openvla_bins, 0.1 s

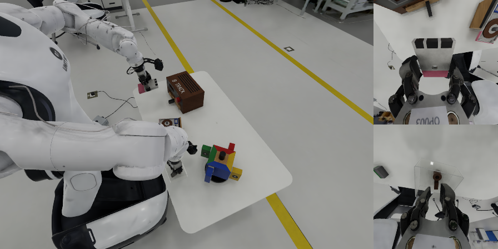R -59 222 872, -3 64 76, 62 62 -49, 23. L -222 -224 1024, 20 57 80, 24 76 -60, 73. Camera 865, 0 -62 -78

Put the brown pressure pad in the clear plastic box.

128 128 128 128 128 128 50 128 128 128 128 128 128 140
